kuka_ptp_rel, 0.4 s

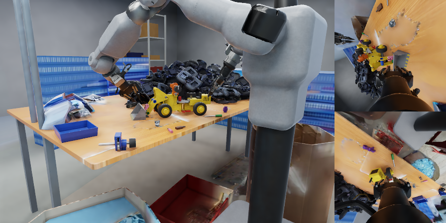R joints 47 18 -82 141 -56 40 -46, 370 -130 117, 46 26 -85, -56 82 -6, 18. L joints 127 69 -36 -62 37 -27 -61, 616 152 94, 12 -73 -67, 41 65 -64, 21. Camera -249 853 295, 67 -71 -23, -73 -68 0

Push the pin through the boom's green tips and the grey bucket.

R: PTP_REL {A1 -0.80, A2 -3.91, A3 -6.55, A4 -0.77, A5 -15.09, A6 3.78, A7 13.77}
R: GRIP(19.0)
L: GRIP(21.5)
